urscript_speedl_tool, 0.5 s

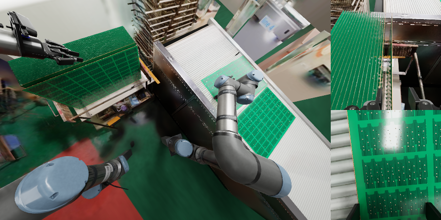R 578 674 316, 3 100 2, 87 -3 49, 88. L -373 454 376, 61 67 42, 62 -6 -79, 39. Camera 674, 16 96 25, 99 -16 0

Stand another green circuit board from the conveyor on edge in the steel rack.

speedl(in_tool([-0.001, 0.000, -0.019, 0.00, 0.12, 0.03]), a=5) # right
rq_move(1) # right
speedl(in_tool([0.047, -0.002, -0.026, -0.02, 0.15, -0.24]), a=5) # left
rq_move(51) # left
